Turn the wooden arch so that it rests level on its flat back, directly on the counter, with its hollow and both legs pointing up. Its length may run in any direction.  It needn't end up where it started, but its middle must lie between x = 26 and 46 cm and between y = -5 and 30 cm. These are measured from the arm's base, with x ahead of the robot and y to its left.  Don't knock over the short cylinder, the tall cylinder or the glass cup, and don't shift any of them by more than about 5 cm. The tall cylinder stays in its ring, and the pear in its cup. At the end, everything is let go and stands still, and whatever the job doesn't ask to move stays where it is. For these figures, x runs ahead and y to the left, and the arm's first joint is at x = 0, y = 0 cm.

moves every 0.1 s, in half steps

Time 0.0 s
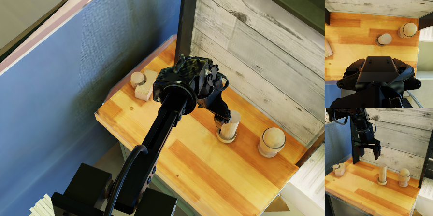C565 R519670327521598507425512565051

R475516510502496501500
R455524527506488500500
R445532529506486500500
R436538531504484501500
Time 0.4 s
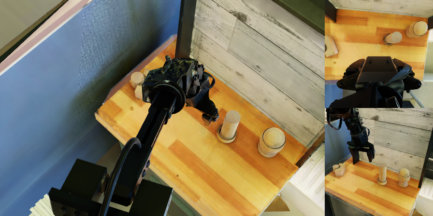C565 R514673330520598509423510564051

R436538531504484501500
R438536531506482500500
R440540533507482501500
R440542533506482502500
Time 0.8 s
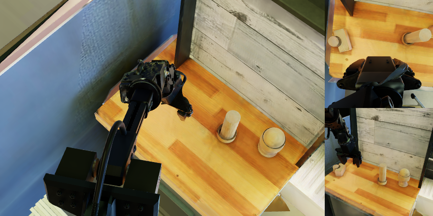C565 R502682336518597514418507557051

R443542530504482501500
R444544534506480502500
R447544536509478502500
R453540533509480502500
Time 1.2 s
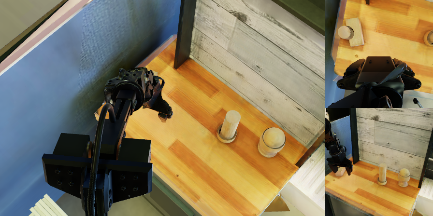C565 R493693339514598516413505549051

R466522526507484501500
R478518528507488501500
R482518532507490501500
R485518529507490501500
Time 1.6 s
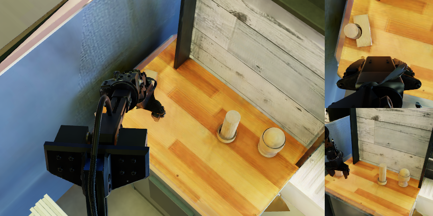C565 R490699342512598517411503546051

R486514525507490501500
R487510524507490501500
R487506524508492499500
R486504522507492498500
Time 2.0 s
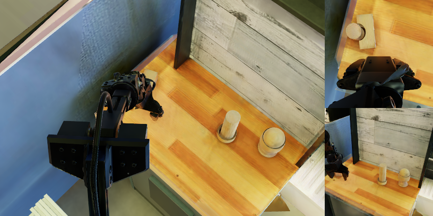C565 R488702344511598518410502544051

R489504522506492500500
R489504522507492501500
R490502521507492498500
R491498519507492498500
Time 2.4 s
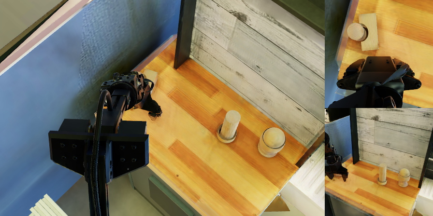C565 R488705345510598518410501543051

R493494518506494500500
R494492516506494500500
R493490515507494498500
R494490513507494498500
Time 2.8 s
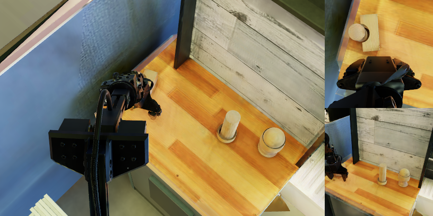C565 R487705346510598519409501542051

R494492513506494500500
R494494510
R498494509
R498496506
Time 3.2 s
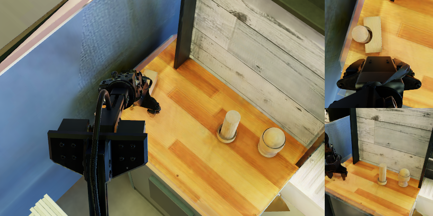C565 R487704347510597520409501541051

hold
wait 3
R505502510
R510508516
R510510516
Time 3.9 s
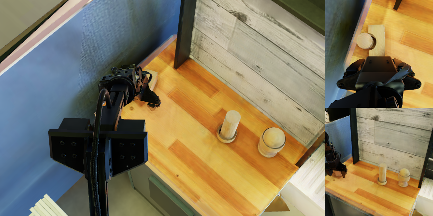C565 R487704351510597524408500539051

R509512505
R507510504
R506508508
R508506509
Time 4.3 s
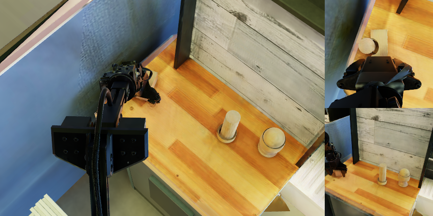C565 R487705353510597524408500538051

R508506509
R508508507
R506506502
R507506495
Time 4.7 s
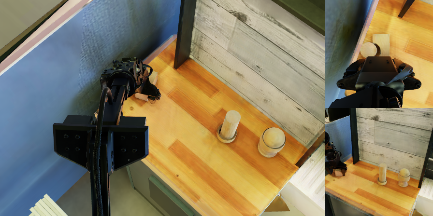C565 R487705355510597524407500538051

R505506494
R507504495
R507504495
R505506494
R505504497
R504502498
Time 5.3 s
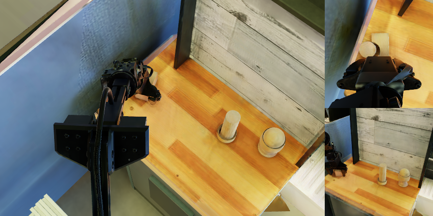C565 R487706354509597523408500539051

hold
hold
hold
hold
R500500500500500500460
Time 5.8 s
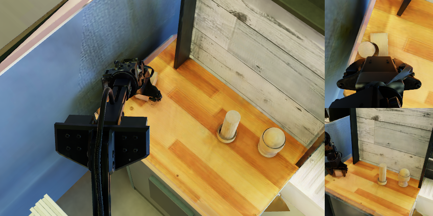C565 R487706354509597523408500539044

R500500500500500500460
R500500500500500500464
R500500500500500500472
R500500500500500500472
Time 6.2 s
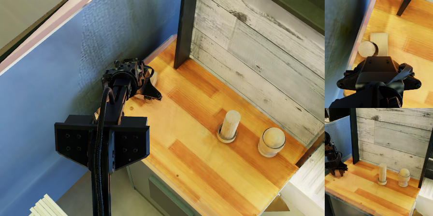C565 R488706354509597523408500539029

R500500500500500500472
R500500500
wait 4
R511474494
R522444490
R520446486496510510490
R514450491497520521490
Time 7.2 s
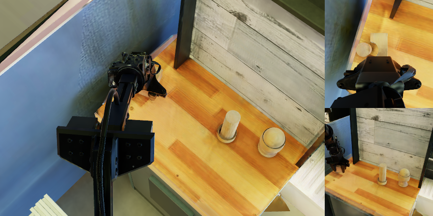C565 R490700353507598520409498541029

R513466485493522526490
R513470482493522526490
R514472481493524526490
R514472478493524526490
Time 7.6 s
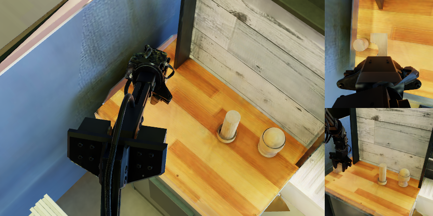C565 R491694349487598513421482558029

R512476474493522526490
R514476472493522526490
R513482466491524526490
R512484465489524528490
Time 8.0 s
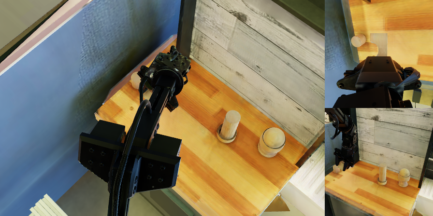C565 R493690345472595512434472570029

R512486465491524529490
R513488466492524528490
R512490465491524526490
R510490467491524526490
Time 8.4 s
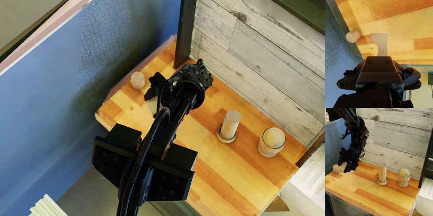C565 R494688339453587512457465583029

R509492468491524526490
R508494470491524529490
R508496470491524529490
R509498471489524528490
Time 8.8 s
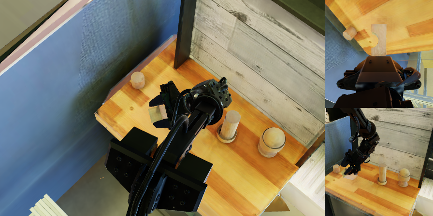C565 R496686334438577517479463590019

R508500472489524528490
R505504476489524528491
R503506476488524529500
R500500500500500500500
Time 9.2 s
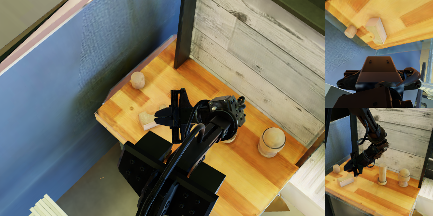C565 R497684331429566524497463593000

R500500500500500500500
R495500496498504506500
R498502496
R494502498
